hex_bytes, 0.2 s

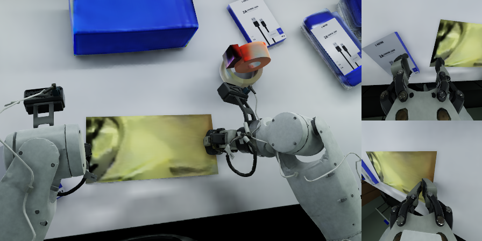R 258 852 238, -49 86 16, 87 49 9, 0. L -55 804 183, 3 97 24, 98 -8 19, 64. Camera 863, 21 93 31, 97 -22 0

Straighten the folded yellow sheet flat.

800800800800800800FFF8399938E577D7A78B4C86
